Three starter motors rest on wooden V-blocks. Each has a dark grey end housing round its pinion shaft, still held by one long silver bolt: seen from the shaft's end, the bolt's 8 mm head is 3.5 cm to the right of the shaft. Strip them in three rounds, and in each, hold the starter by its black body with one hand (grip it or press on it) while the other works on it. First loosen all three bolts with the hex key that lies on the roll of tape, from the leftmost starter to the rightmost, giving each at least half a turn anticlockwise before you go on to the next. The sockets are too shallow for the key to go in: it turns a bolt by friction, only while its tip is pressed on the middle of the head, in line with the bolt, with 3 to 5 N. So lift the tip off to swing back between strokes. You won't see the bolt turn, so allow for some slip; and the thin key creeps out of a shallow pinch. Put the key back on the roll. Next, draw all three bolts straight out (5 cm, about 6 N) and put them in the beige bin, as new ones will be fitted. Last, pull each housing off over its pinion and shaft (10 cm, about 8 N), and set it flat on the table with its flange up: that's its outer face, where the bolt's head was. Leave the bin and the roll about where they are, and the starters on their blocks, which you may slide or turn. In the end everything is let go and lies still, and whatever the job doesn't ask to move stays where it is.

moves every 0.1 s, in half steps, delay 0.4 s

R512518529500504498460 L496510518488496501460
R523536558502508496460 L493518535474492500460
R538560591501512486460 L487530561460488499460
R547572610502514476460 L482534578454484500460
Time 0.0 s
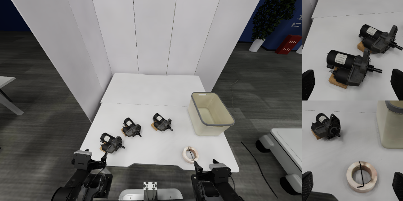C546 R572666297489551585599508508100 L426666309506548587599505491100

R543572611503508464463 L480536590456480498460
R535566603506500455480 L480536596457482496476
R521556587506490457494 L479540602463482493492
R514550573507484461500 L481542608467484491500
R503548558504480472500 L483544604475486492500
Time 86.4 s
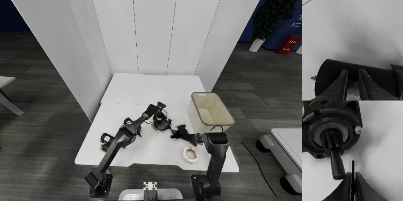C546 R548723371452563561587527541003 L523708402531586540579500439013

R498474520510502505497 L498512496
R495478514508500503497 L498512496
R496488502 L496512496
R503508490 L496512496
R503512486 L496512496
R503512488 L496512496
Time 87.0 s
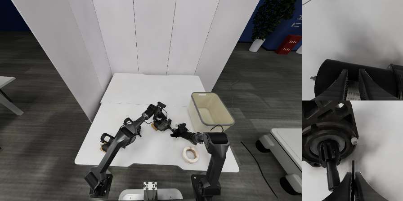C546 R548718376451558565587526542003 L523708402531586540579500438013

R503512488 L498512496
R501510490 L498512496
R501510490 L496512496
R501510490 L496512496
R499508492 L496512496
R511520485492506497497 L496512496
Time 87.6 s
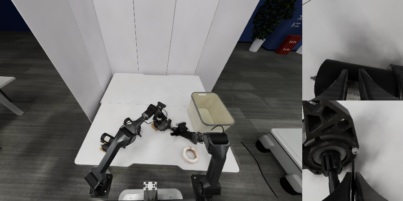C546 R548718376451558565587526542003 L523708402531586540579500438013

R520532480486512495497 L496512496
R519528484490510495497 L496512496
R514516497494506497497 L496512496
R504498506502500500497 L496512496
R497490508506496503497 L496512496
R496480522510496503497 L496512496
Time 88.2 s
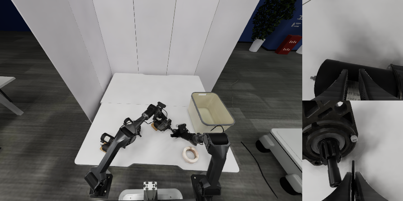C546 R549722372454563563588527538003 L523708402531586540579500438013

R497472534514496501497 L496512496
R497470536514498501497 L496512496
R497468538514498501497 L496512496
R495472535514496503497 L496512496
R498476528512498501497 L496512496
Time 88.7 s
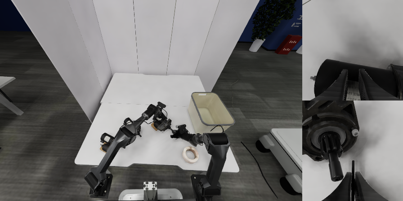C546 R549722372453562563588527539003 L523708402531586540579500438013

R500480524510498501497 L496512496
R500482522508498501497 L496512496
R502484520506500501497 L496512496
R502488518 L496512496
R503490516 L496512496
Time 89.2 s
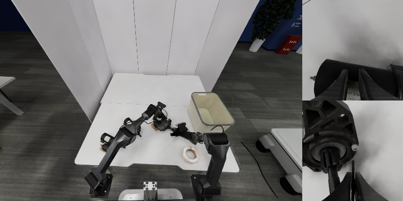C546 R548719376452559565588525541003 L523708402531586540579500438013

R503490516 L496512496
R503490516 L496512496
R503490514 L496512496
R503490514 L496512496
R503494510 L496512496
R502498504 L496512496
R500498502 L496512496
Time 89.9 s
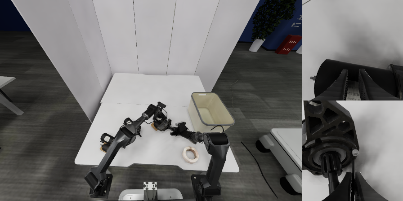C546 R548717377452558566587524543003 L523708402531586540579500438013

L496512496
R511500485498502500497 L496512496
R520502474 L496512496
R518502470498502498497 L496512496
R517510466492506495497 L496512496
R513514467489506491497 L496512496
R512516471489506491497 L496512496
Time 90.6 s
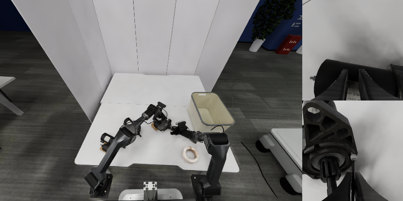C546 R549716377451556567587525543003 L523708402531586540579500438013

R509520483491504493497 L496512496
R501520492494502497497 L496512496
R498518498494500499497 L496512496
R496520500494500499497 L496512496
R492522503 L496512496
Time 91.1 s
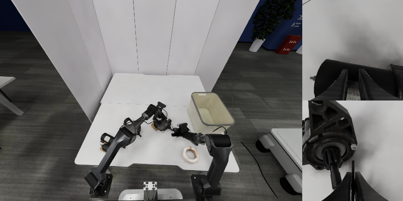C546 R550716373453559566588525540003 L523708402531586540579500438013

R492522501494500499497 L496512496
R496520498 L496512496
R499518494 L496512496
R499516492 L496512496
R499516492 L496512496
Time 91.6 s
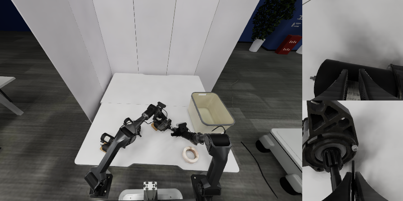C546 R549717375453559566588525541003 L523708402531586540579500438013

R499516492 L496512496
R499514492 L496512496
R499512494 L496512496
R499508494 L496512496
R500504496 L496512496
R500502496 L496512496
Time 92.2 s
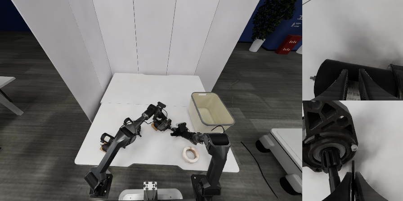C546 R549718375453559565588526540003 L523708402531586540579500438013

L496512496
L496512496
R504496506502502502497 L496512496
R509492513504508502497 L496512496
R509494511504506502497 L496512496
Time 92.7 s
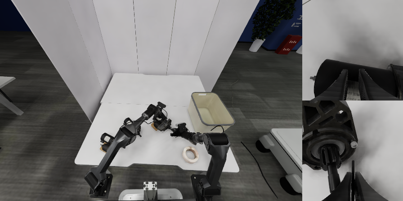C546 R549719375453560565588526540003 L523708402531586540579500438013

R509494509502506502497 L496512496
R504494506504500502497 L496512496
R500494504504496500497 L496512496
R499490508506496499497 L496512496
R499486512506496499497 L496512496
R499484516508496499497 L496512496
R500482518510496499497 L496512496
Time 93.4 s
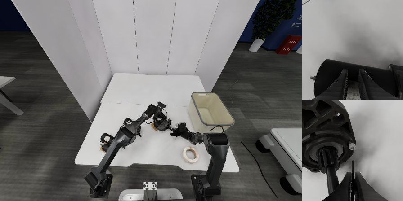C546 R549719375454560566589526538003 L523708402531586540579500438013

R500480520510496499497 L496512496
R500480522510496499497 L496512496
R500480520508498499497 L496512496
R502482520508498501497 L496512496
R502482518506500501497 L496512496
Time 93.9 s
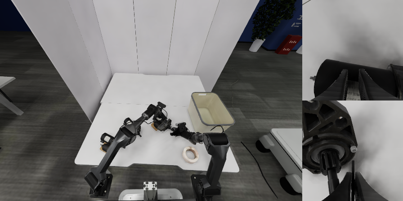C546 R549718376454559566588525540003 L523708402531586540579500438013

R501484516506500503497 L496512496
R501484514506500503497 L496512496
R501484512 L496512496
R501486512 L496512496
R501486512 L496512496
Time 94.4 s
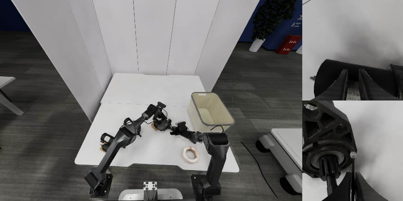C546 R548717378453558567588524541003 L523708402531586540579500438013

R501486512 L496512496
R501488508 L496512496
R499490506 L496512496
R499492506 L496512496
R499492506 L496512496
R499492506 L496512496
R498492504 L496512496
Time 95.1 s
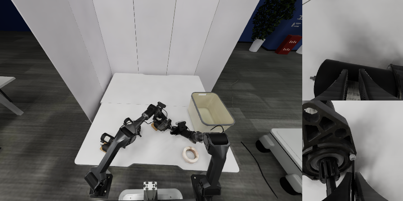C546 R548717378453557567588524541003 L523708402531586540579500438013

R498492504 L496512496
R500494504 L496512496
R500494504 L496512496
R498494504 L496512496
R502494506513490483497 L496512496
R507492509525480466497 L496512496
R509492511532470453497 L496512496
R509494511536468449497 L496512496
R507494509536468449497 L496512496
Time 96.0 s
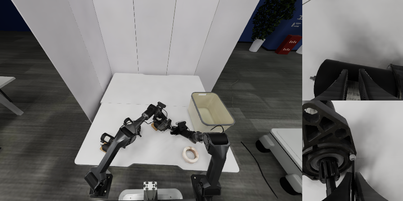C546 R549717378453557567588523542003 L523708402531586540579500438013

R507494509536468447497 L496512496
R507494509534468447497 L496512496
R505494510534466447497 L496512496
R505494510532466447497 L496512496
R505494510533466445497 L496512496
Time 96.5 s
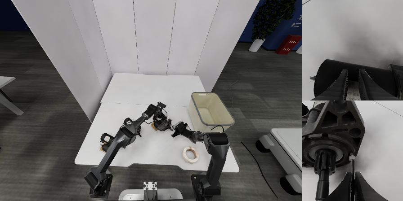C546 R550716380456557569575482563003 L523708402531586540579500438013

R502516480513478463497 L496512496
R502540452494488480497 L496512496
R503550442463518519497 L496512496
R507560439440542547497 L496512496
R503560444427558566497 L496512496
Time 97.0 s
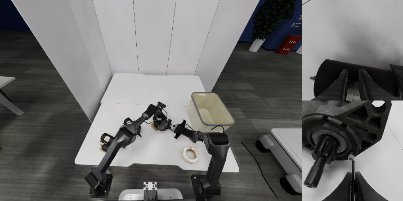C546 R552715381458556571549448570003 L523708402531586540579500438013

R501560446424562573497 L496512496
R500550452424562577497 L496512496
R494540456427562582497 L496512496
R498530472448540555497 L496512496
R501522488472520524497 L496512496
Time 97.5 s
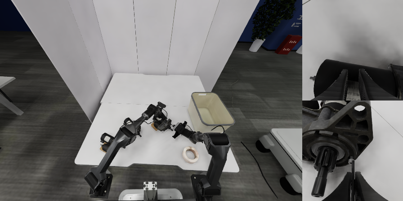C546 R550715379455554571576482562003 L523708402531586540579500438013

R503520492488504501497 L496512496
R505520494492500495497 L496512496
R505524490491500493497 L496512496
R505520494493500493497 L496512496
R504518496494500495497 L496512496
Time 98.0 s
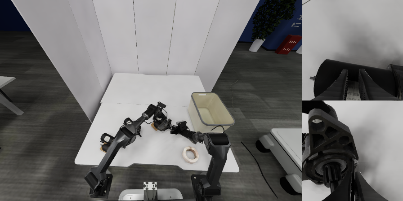C546 R548713379451553570587526541003 L523708402531586540579500438013

R504516498494500495497 L496512496
R504518496494500495497 L496512496
R504516496494500495497 L496512496
R504516496494500497497 L496512496
R504516496494502497497 L496512496
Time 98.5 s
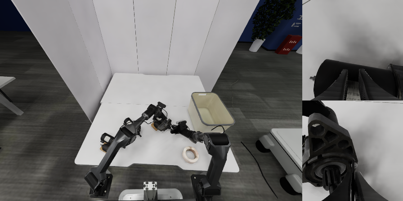C546 R548714379451553569587525542003 L523708402531586540579500438013

R502516496494502497497 L496512496
R501516494494502497497 L496512496
R501516494494502497497 L496512496
R501516494494502497497 L496512496
R501516494494502497497 L496512496
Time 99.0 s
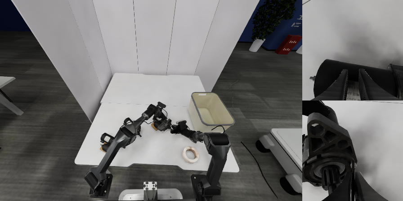C546 R548714380451554569587525542003 L523708402531586540579500438013

R512518481494502495497 L496512496
R521518468494502495497 L496512496
R523518466492502495497 L496512496
R519526458487502491497 L496512496
R517532458485502489497 L496512496
R515536461485502487497 L496512496
R509538469485502489497 L496512496
R506536479487500493497 L496512496
R505534484488500495497 L496512496
R501536486488500495497 L496512496
